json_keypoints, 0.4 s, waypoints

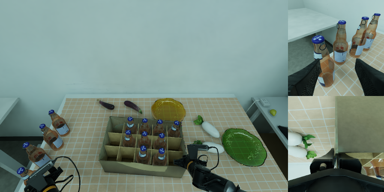R 270 -159 148, 63 -4 -77, 6 100 0, 4. L 181 495 203, 62 71 -34, 75 -66 0, 64. Camera -51 59 905, 70 -1 -71, -1 -100 1
{"right": {"points": [194.3, -154.6, 240.2, 269.6, -171.2, 147.5, 271.1, -147.2, 147.5]}, "left": {"points": [107.0, 410.6, 244.0, 212.7, 467.8, 202.5, 149.6, 523.1, 202.7]}}

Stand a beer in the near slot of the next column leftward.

{"right": {"points": [194.5, -154.5, 240.3, 270.0, -169.0, 147.6, 271.2, -149.1, 147.6]}, "left": {"points": [103.3, 441.2, 230.1, 200.7, 510.4, 186.6, 131.1, 557.5, 186.9]}}
